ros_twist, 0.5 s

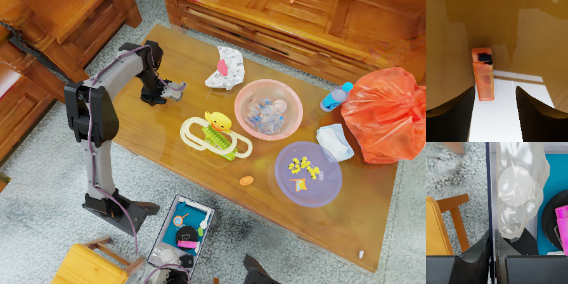R -126 34 98, -4 63 -77, 100 6 0, 4. L 433 409 259, -1 -14 -99, -97 -22 4, 48. Camera 151 -3 986, 29 14 -95, 44 -90 0

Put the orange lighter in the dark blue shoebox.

right_twist: {linear: {x: 0.000, y: 0.000, z: 0.000}, angular: {x: 0.00, y: 0.00, z: 0.00}}
right_gripper: {position: 0.000}
left_twist: {linear: {x: -0.001, y: -0.001, z: 0.000}, angular: {x: -0.01, y: 0.01, z: 0.01}}
left_gripper: {position: 0.048}
